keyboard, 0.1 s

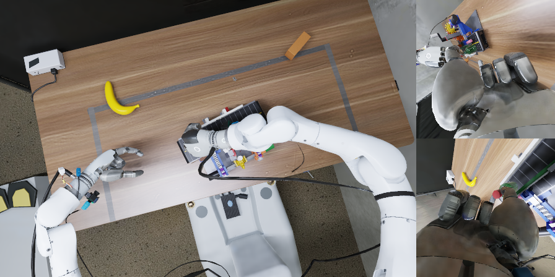R -37 953 112, -16 80 57, 97 2 24, 19, tips -60 -149 228, -58 -176 228, -28 -145 132, -7 -147 129, 13 -153 122. L -219 914 11, 84 50 -20, -18 62 76, 61, tips -73 133 219, -76 208 220, -33 152 123, -12 154 120, 8 159 113. Camera 1133, 0 99 11, 100 0 0

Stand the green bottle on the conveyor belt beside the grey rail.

R> a4 s1 x19
